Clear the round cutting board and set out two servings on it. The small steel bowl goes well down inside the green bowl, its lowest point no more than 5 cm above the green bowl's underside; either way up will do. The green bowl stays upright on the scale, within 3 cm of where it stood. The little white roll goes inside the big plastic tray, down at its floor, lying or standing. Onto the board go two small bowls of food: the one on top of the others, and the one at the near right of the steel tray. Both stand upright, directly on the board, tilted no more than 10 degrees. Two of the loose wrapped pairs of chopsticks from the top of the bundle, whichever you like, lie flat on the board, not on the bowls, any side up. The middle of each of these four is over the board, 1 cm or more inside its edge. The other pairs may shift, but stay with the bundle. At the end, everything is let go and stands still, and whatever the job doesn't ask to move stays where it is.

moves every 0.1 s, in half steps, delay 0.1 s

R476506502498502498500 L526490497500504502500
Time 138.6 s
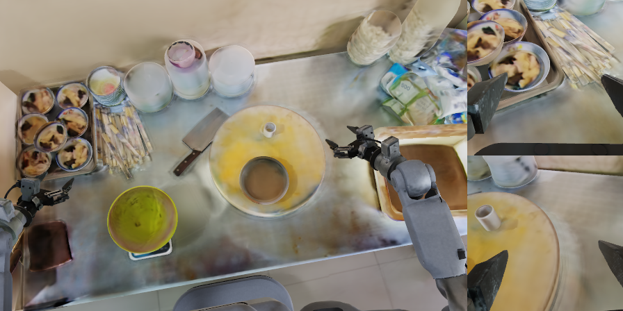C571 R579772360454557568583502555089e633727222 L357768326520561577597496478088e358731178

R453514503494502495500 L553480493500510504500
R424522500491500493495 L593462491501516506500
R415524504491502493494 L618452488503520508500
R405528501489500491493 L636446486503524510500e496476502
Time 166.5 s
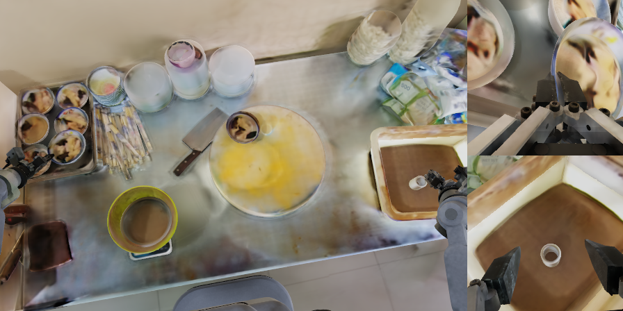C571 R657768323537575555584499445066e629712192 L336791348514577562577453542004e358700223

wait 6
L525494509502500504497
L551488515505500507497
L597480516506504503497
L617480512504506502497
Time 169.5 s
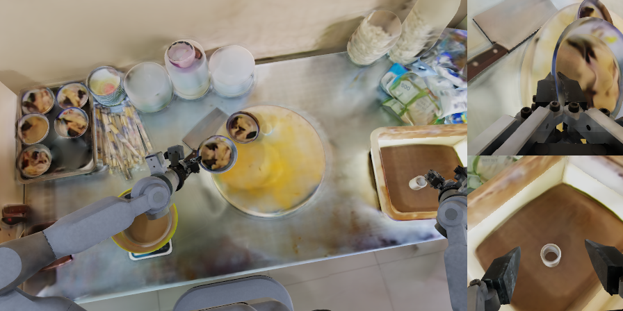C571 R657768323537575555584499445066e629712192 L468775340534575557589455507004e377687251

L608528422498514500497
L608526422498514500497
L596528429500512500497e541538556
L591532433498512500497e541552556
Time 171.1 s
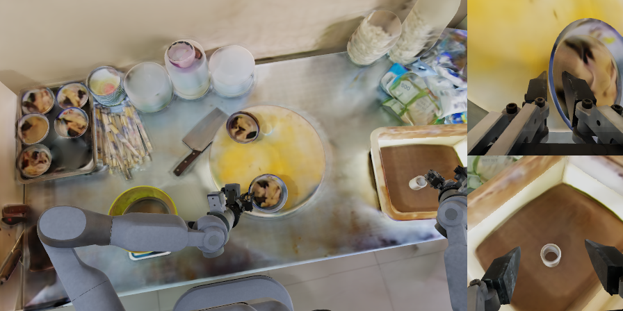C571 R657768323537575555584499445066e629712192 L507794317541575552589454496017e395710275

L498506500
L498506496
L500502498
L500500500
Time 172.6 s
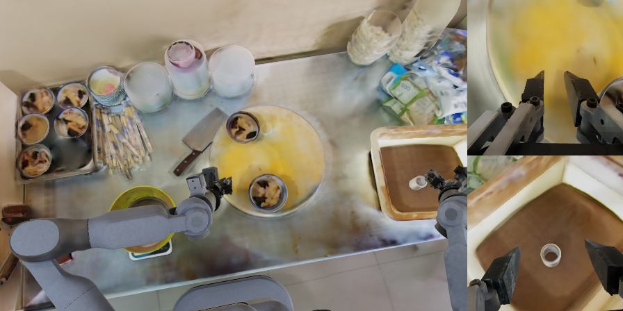C571 R657768323537575555584499445066e629712192 L485787329526580553592463511020e385707267

L387512587495476512500
L381516580495476514500e483518488
L378516574493474513500e485524490
L379516566493474511500
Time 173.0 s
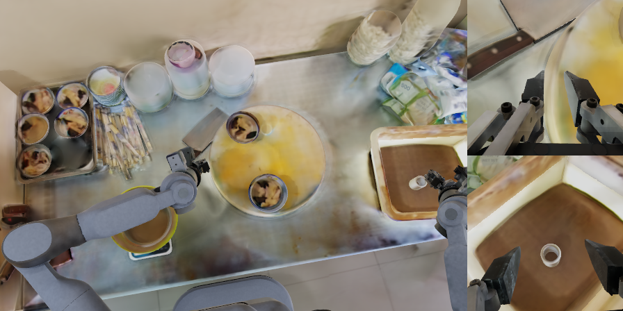C571 R657768323537575555584499445066e629712192 L462790344510585552592472527020e381707264

L375514560493476511500
L370516553493476513500
L364514549495476514506e489516491
L365514541495476514506e489520491
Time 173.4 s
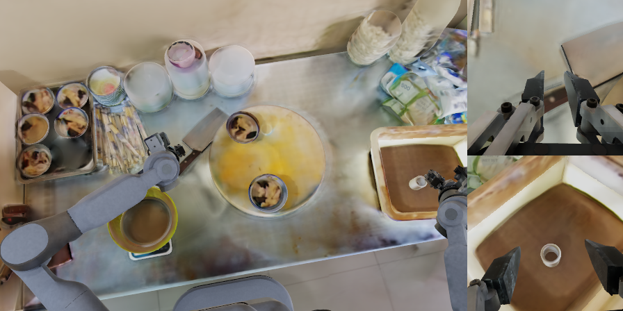C571 R657768323537575555584499445066e629712192 L437792355494587548588483543021e379709262

L366518535493474511507
L368514533493476511500
L366516529493476511505
L371516525493478511500
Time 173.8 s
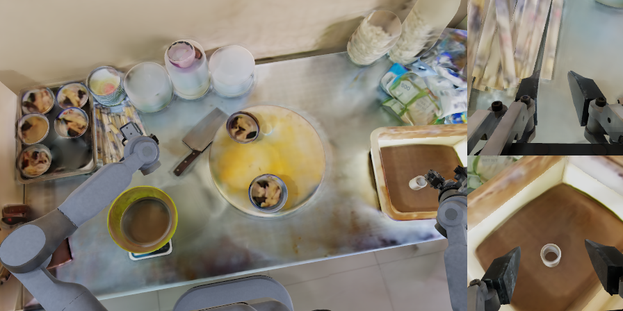C571 R657768323537575555584499445066e629712192 L414794361480588543582491556027e378711261

L404514518495484510500
L432510513497488508500
L471506507498494504500e504514504
L490502503e500512502
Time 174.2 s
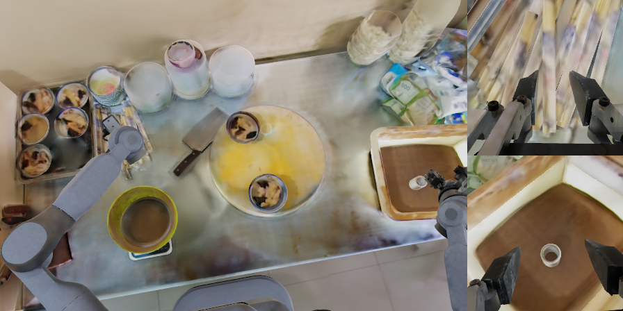C571 R657768323537575555584499445066e629712192 L394797365469588536575499566030e378712262

L504500502
hold
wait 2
L495522508
L490544515
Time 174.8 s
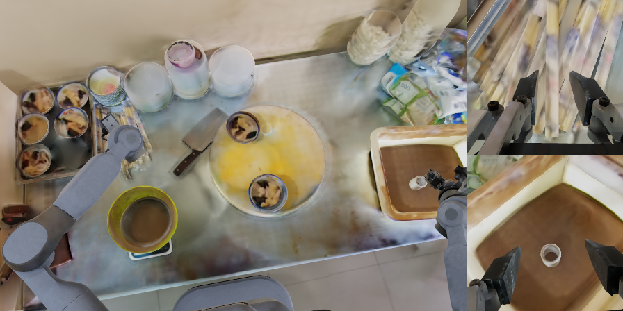C571 R657768323537575555584499445066e629712192 L393797365469588536574499567030e378714262

L485554511
L485548509
L489538507
L493532505
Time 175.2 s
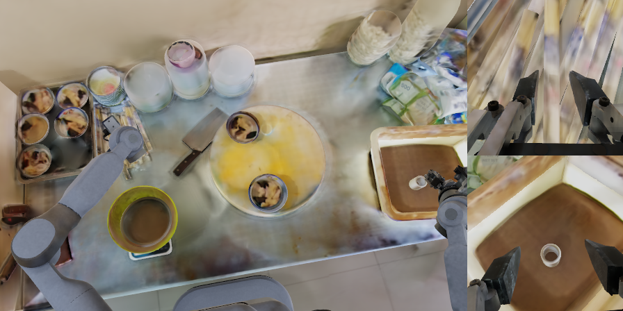C571 R657768323537575555584499445066e629712192 L391805368469588536574499567030e380717264

L496528504
L496528502
L498518500
L498508498
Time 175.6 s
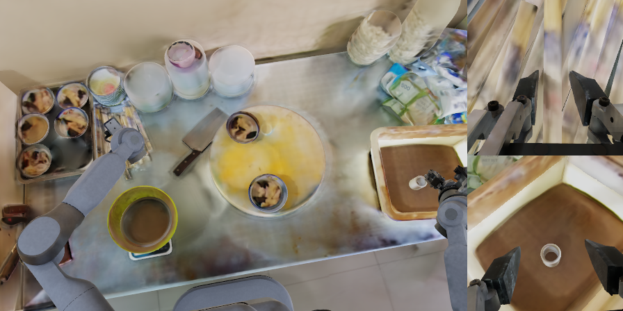C571 R657768323537575555584499445066e629712192 L390811369469588536574499567030e381720265

L500502500500500500479
L500502500500500500479
L500502500500500500485
L500502500500500500494
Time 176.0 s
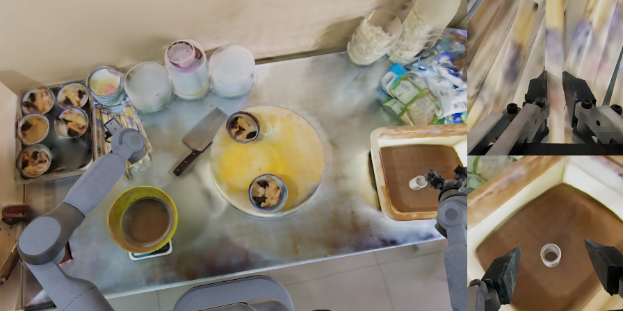C571 R657768323537575555584499445066e629712192 L390812369469588536574499567015e381720265

L500478498500500500494
L502454498500500500494
L506438497
L509438493
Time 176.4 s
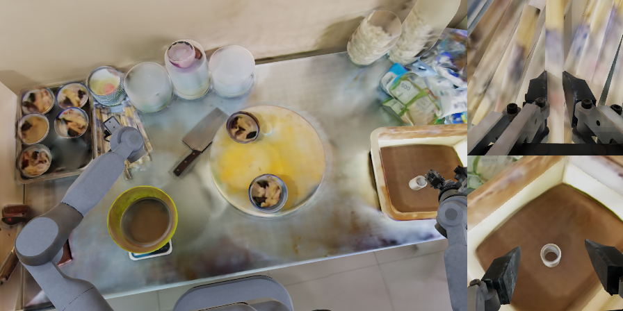C571 R657768323537575555584499445066e629712192 L391807368468588535574500567015e381718264

L509464495502500500504
L504486500
L500498498500500500490
hold
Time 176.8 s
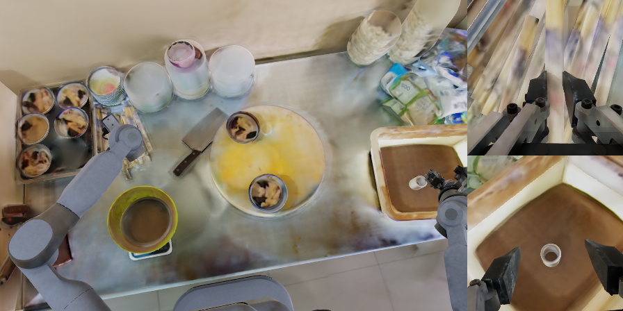C571 R657768323537575555584499445066e629712192 L392801367468588536574499567015e380716263

L498498498500500500504
hold
L498498500500500500490
hold
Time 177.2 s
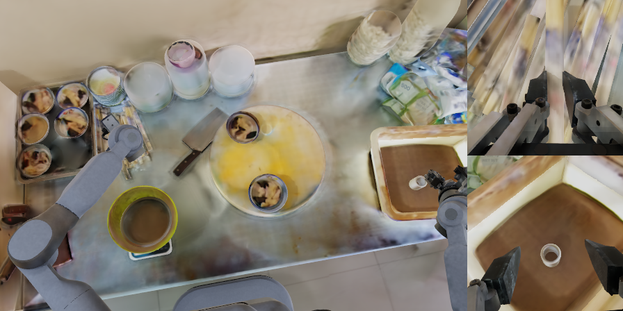C571 R657768323537575555584499445066e629712192 L392801367468588536574499567015e379716263

L500498500500500500504
hold
L500500500500500500490
L519484494500502500490
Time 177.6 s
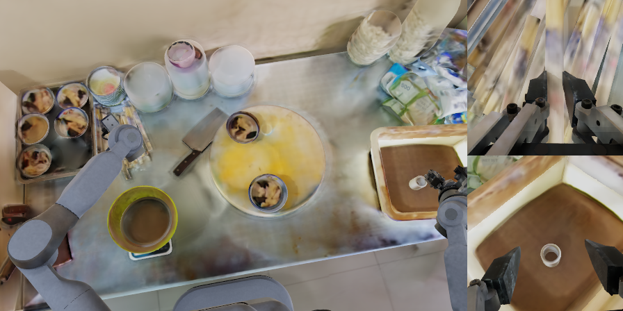C571 R657768323537575555584499445066e629712192 L392801367468588536574500567015e379715263

L539468488500504500504
L574446483500520498500
L597434478500532498490
L607428477502544498490
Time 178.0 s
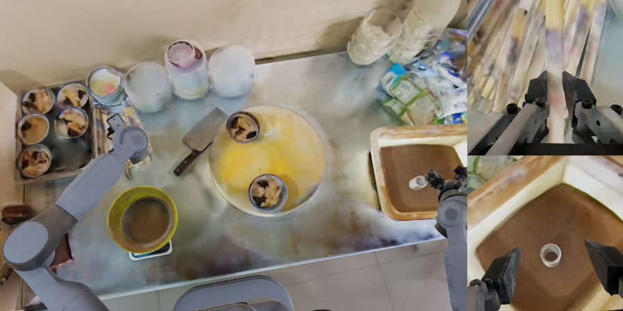C571 R657768323537575555584499445066e629712192 L401793364472588538580500560015e379712262

L611428477502552500504
L607430477500552500500
L609428479500554500490
L605430478502554500490
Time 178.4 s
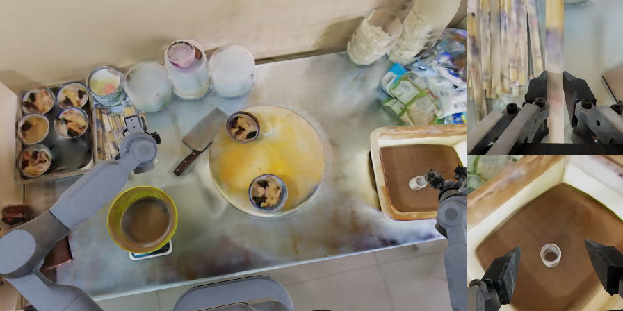C571 R657768323537575555584499445066e629712192 L423779361487588545596500527015e377705259

L603432478502552498504
L603442478500552498500
L603448480502552500490e529408495
L607464479502554500490e557354492
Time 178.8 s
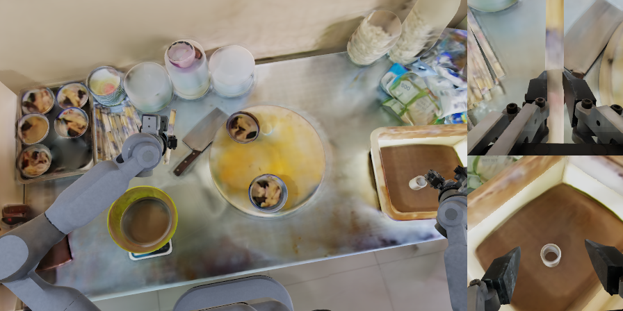C571 R657768323537575555584499445066e629712192 L445766358508588547599498488015e378697257

L589474477501552506504
L579500478499550506500
L586514481500550504490e559450516
L589544479500550502490
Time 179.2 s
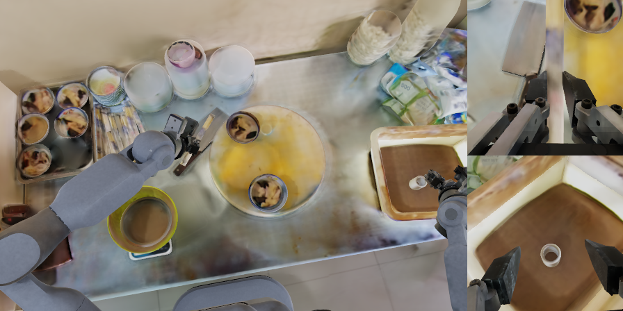C571 R657768323537575555584499445066e629712192 L465762354524588542589498454015e388676257

L592566481500550502504
L593590477498548500500e563512553
L595594477498546500490e577508554
L566592487498536504490
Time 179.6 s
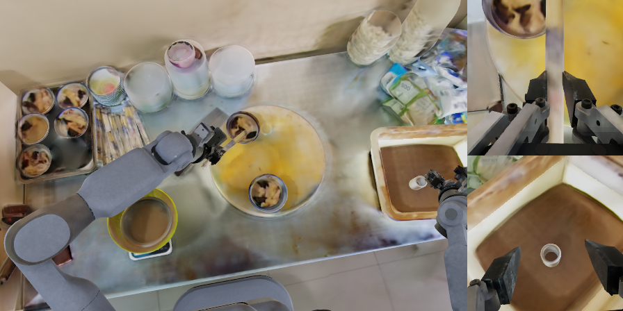C571 R657768323537575555584499445066e629712192 L487773351538587531565499424015e399676265

L559584496498526502504
L552576507500516500500
L547574511498508500490
L529558511
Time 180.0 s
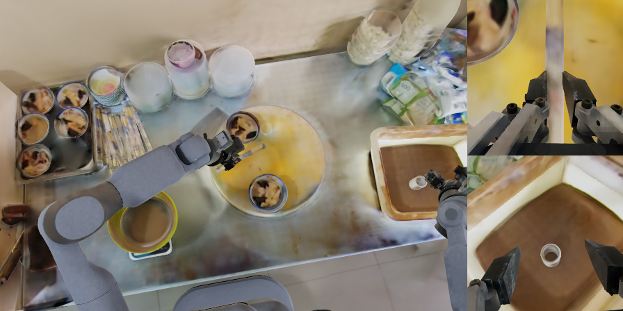C571 R657768323537575555584499445066e629712192 L501790349542588522548500412015e410683275

L519540510500500500504
L509530509
L504532502500500500490
L500522500
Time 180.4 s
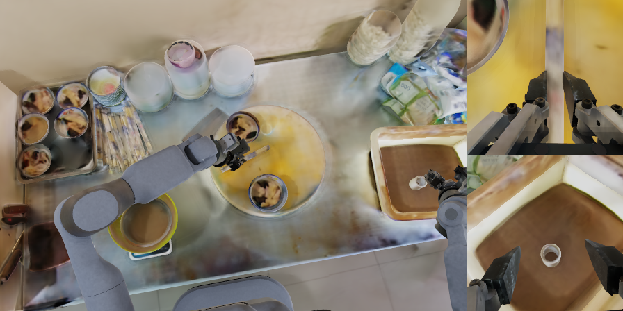C571 R657768323537575555584499445066e629712192 L505799351543588522547499412016e415690280

L500510500500500502504
L502504500500502502518
L502504500500502500517e494512501
L500504502500500500513e492512501
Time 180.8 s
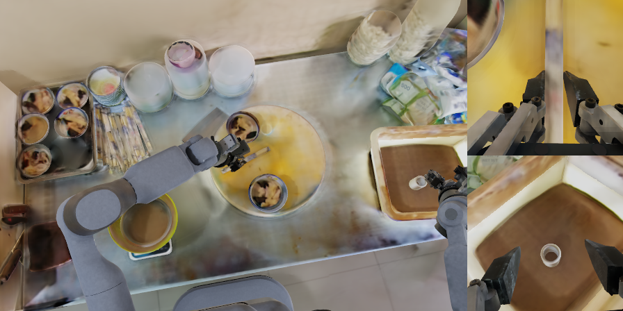C571 R657768323537575555584499445066e629712192 L505801351542588521546499411023e416691280

hold
hold
hold
hold
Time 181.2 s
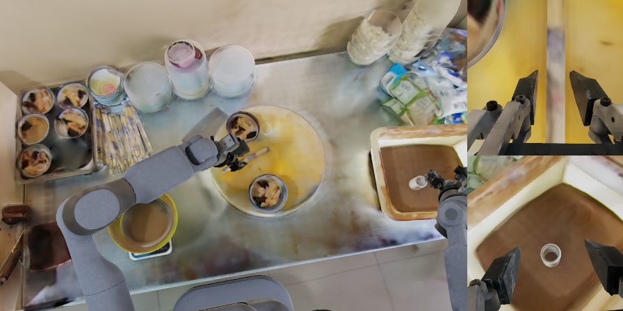C571 R657768323537575555584499445066e629712192 L505801352542588521547499412031e415692280

hold
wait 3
L494472497
L488446495
L447432505502482498500
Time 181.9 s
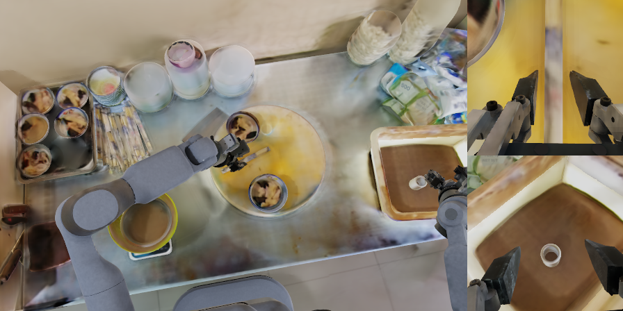C571 R657768323537575555584499445066e629712192 L504799351542588521546499411031e413691279

L409440509500466500500
L380466512500456500500
L374484515500450500500e445464452
L366498513498448500500e456462453
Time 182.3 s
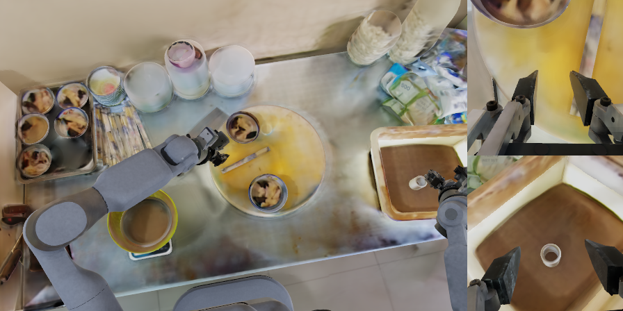C571 R657768323537575555584499445066e629712192 L488788354537588531565500424031e402684272

L362496516500448502500
L358500512500446502500
L363504506500446502500
L363510500500446500500e468486463
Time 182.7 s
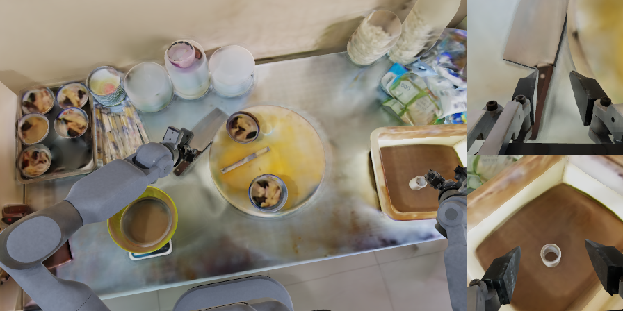C571 R657768323537575555584499445066e629712192 L458788357522588543590499456031e392680263

L361512498500446500500e471488465
L358514494500448502500
L362516492500448500500
L362520488498446500500
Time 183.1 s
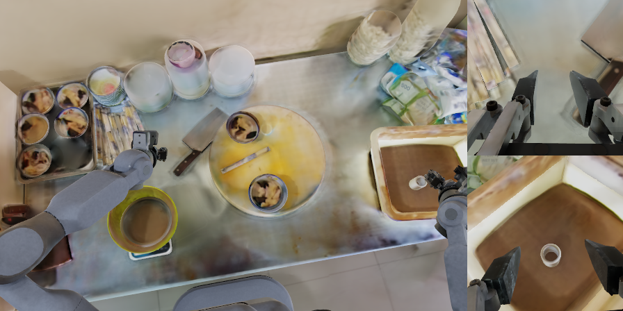C571 R657768323537575555584499445066e629712192 L425790356501588548600499499031e384679255

L363522486498446500500
L367524487500448500500e460538478
L371526485500450500500e458548478
L407520489500462498500
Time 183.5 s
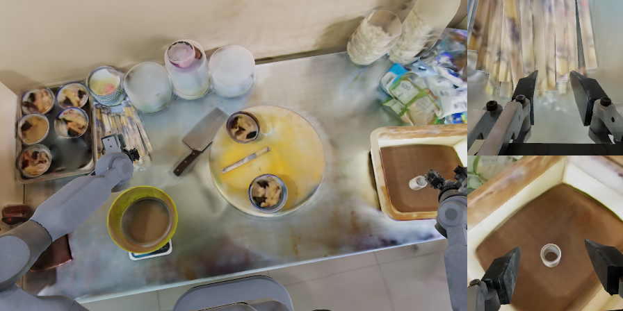C571 R657768323537575555584499445066e629712192 L397795352482588544593500537031e378683251

L436510496500474500500
L470504499500486500500
L488502499e487520493
Le487518493
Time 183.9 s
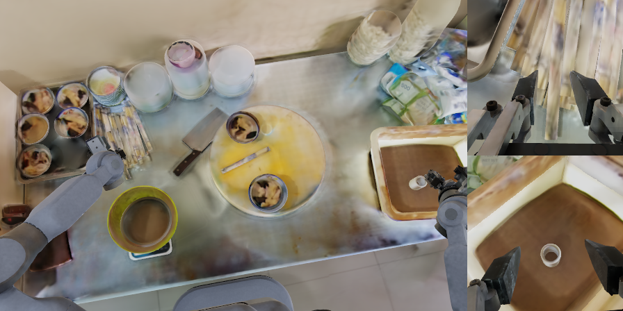C571 R657768323537575555584499445066e629712192 L386796350475588541586500551031e375687249

hold
hold
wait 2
L499522510500504500500
L498544520500508500500
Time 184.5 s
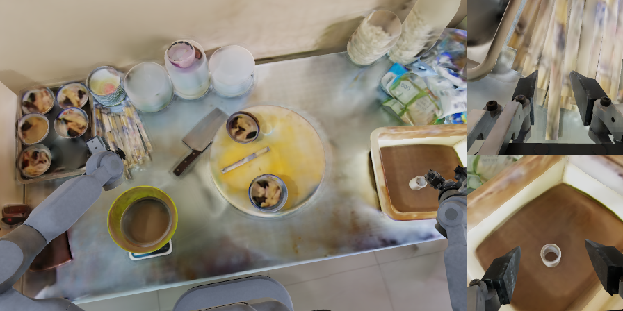C571 R657768323537575555584499445066e629712192 L386797350476588541585500552031e373689249

L496554518498508500500
L495548514498506500500e493544511
L495536512e489544505
L497530506500502500500
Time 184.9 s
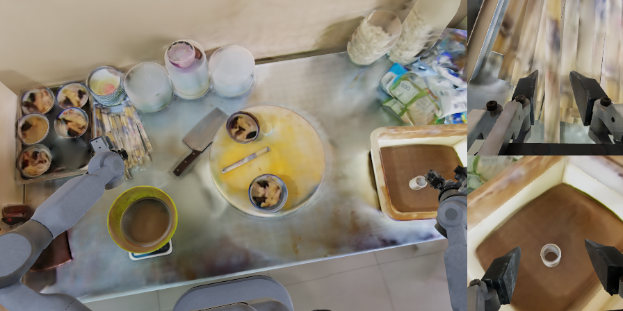C571 R657768323537575555584499445066e629712192 L386805354478588542589500546031e374695252

L497526506
L498526504
L498516502
L498506500e492516497
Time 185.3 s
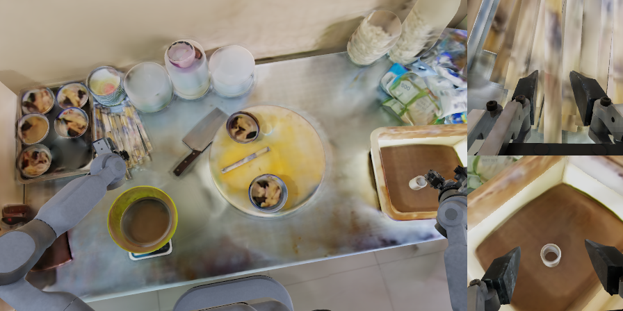C571 R657768323537575555584499445066e629712192 L386811355479588542589499546031e373700253

L500502502502500500478e492516495
L500502502500498498478
L500502500500500500484
L500500502500500500494
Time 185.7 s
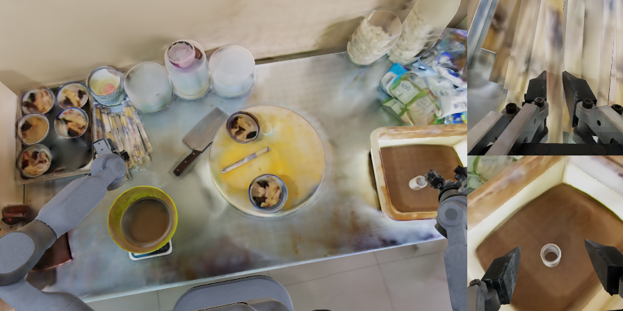C571 R657768323537575555584499445066e629712192 L385812355479588543589499546016e373702253

L502476498500500500494
L502452496500500500494
L504438496e483488472
L507442491e483492470
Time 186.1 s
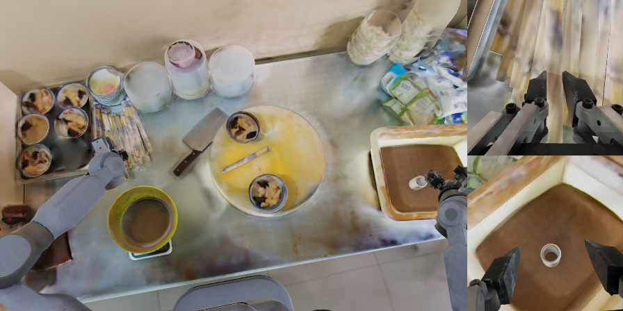C571 R657768323537575555584499445066e629712192 L385806354478588542589500546016e372700251

L509468495
L506486501
hold
hold
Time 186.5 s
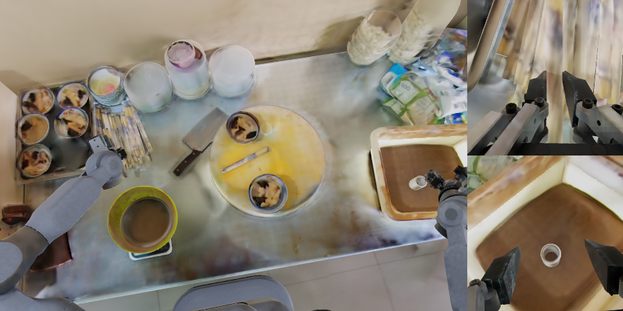C571 R657768323537575555584499445066e629712192 L386801354478588543589500546016e370698248

hold
L523482494500502500490
L543466488
L587446495502520498490
L617438500500534498490
L632436509502544500490
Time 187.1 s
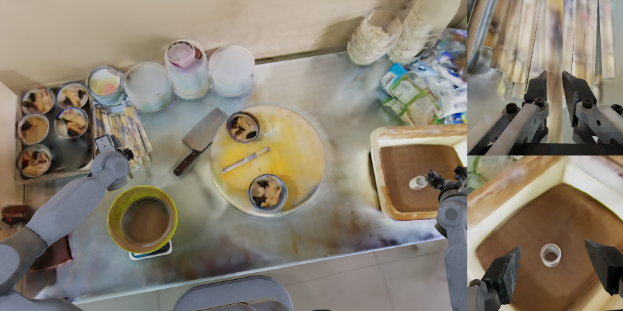C571 R657768323537575555584499445066e629712192 L398794352482588544592500538016e371695248

L635438516502550500490e520476518
L635444514500552500490
L635444516502552500490
L636456508502554500490
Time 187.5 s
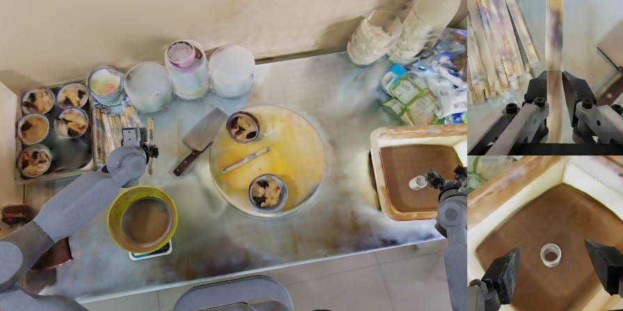C571 R657768323537575555584499445066e629712192 L422783355497588547600499507016e374690251

L637466498500556500490e547454529
L636482486500556500490e553450530
L627492479502554502490
L624514462500554500490
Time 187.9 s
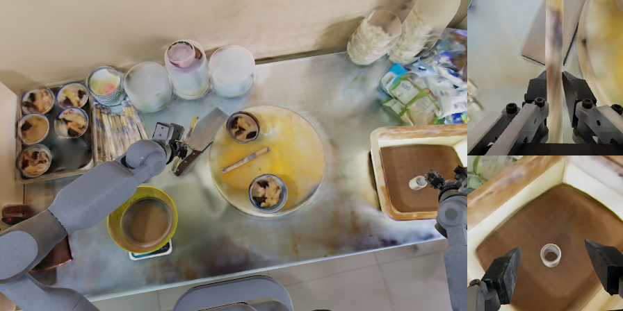C571 R657768323537575555584499445066e629712192 L455776355519588544592499461016e385682258

L631526455500554500490e559476536
L628538445498554500490e572468539
L618542442500554502490
L604546450500546502490
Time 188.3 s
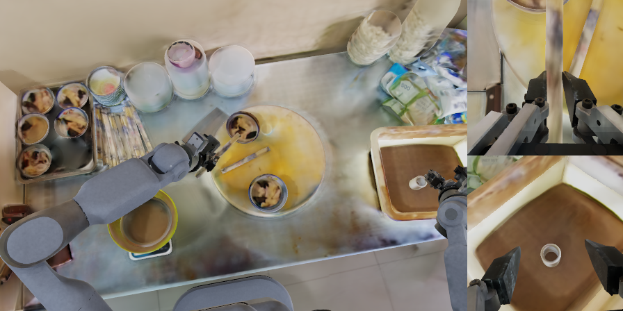C571 R657768323537575555584499445066e629712192 L481780348534587534573499431016e395679264

L603548456498542502490e574502544
L586554481500528500490e574510544
L562564504502514502490
L535560512
